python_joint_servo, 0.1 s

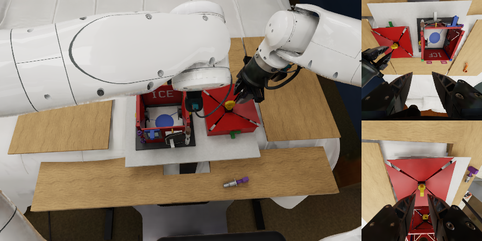R joints 33 -52 -46 -85 -126 -21 -62, 457 -150 145, -1 26 -97, -100 -4 0, 26. L joints -46 -67 22 -107 -9 -7 -70, 424 6 294, 49 1 -87, -5 100 -1, 44. Camera 89 34 735, 44 -2 -90, -4 -100 0
right.servo_j([0.582, -0.901, -0.799, -1.491, -2.194, -0.366, -1.087])
right.gripper.move(0.026)
left.servo_j([-0.810, -1.170, 0.380, -1.871, -0.165, -0.114, -1.224])
left.gripper.move(0.044)

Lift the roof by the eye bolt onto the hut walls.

right.servo_j([0.549, -0.907, -0.799, -1.497, -2.192, -0.366, -1.054])
